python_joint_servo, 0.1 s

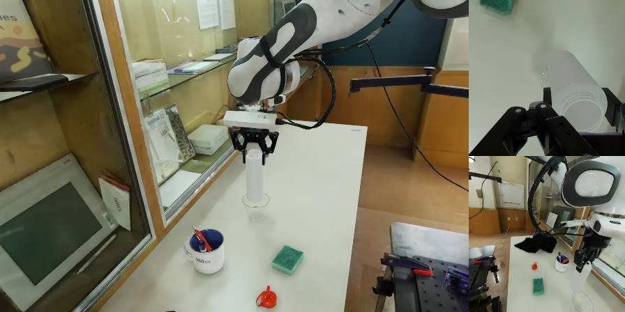R joints 1 27 -26 -107 15 132 51, 589 -250 252, 2 0 -100, 100 8 2, 54. Camera 329 512 674, 35 -82 -45, -93 -36 -6
arm.servo_j([0.011, 0.465, -0.453, -1.871, 0.268, 2.305, 0.890])
arm.gripper.move(0.054)

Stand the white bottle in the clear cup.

arm.servo_j([-0.041, 0.558, -0.447, -1.750, 0.286, 2.249, 0.853])
arm.gripper.move(0.014)
